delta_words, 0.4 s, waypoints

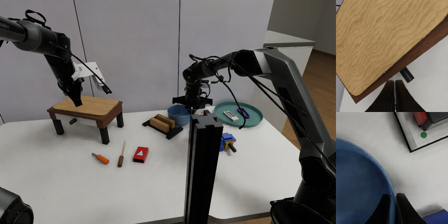R 105 442 764, 6 93 36, 99 -2 -12, 5. L -306 288 603, -14 86 49, 48 49 -73, 0. Camera 498, 0 50 87, 100 0 0

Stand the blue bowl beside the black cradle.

R left 6 down 2 away 5 tipaway 1 tipleft 1 close 5 L left 3 down 15 away 52 tipnear 6 cw 9 tipleft 9
